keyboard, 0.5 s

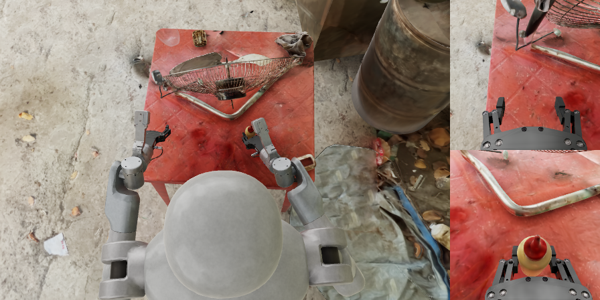R 78 1189 472, -36 55 75, 90 0 43, 39. L -260 1105 463, 9 58 81, 99 -1 -10, 69. Camera 1267, -1 95 32, 100 2 0

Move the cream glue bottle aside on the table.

R> d48 w41 e6 x12
